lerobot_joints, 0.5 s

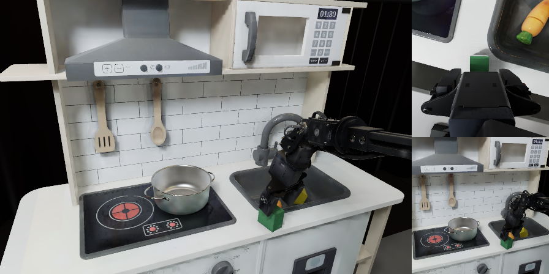R joints -9 -19 32 6 62 -23, 245 -25 54, 27 6 -96, 21 -98 0, 48. Camera -100 287 356, 84 -40 -38, -42 -91 3
{"j1.pos": -8.8, "j2.pos": -19.2, "j3.pos": 32.5, "j4.pos": 6.0, "j5.pos": 61.7, "j6.pos": -23.2, "grip.pos": 94}

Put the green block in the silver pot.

{"j1.pos": -8.1, "j2.pos": -16.0, "j3.pos": 35.4, "j4.pos": 6.5, "j5.pos": 56.2, "j6.pos": -23.8, "grip.pos": 8}
